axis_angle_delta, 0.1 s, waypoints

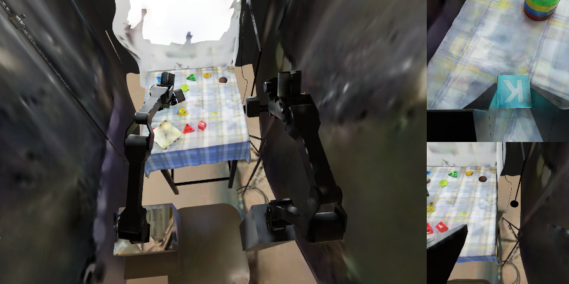R 350 -243 288, 75 1 -66, 2 -100 0, 86. L 600 176 21, 52 22 -83, 38 -92 -1, 24. Camera -117 -20 872, 49 -3 -87, -9 -100 -1

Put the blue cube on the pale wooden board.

right position: 0.0 0.0 0.0
left position: -0.4 -0.1 2.1; rotation: -0.96 -0.27 0.11 0.5; gripper: 0.0
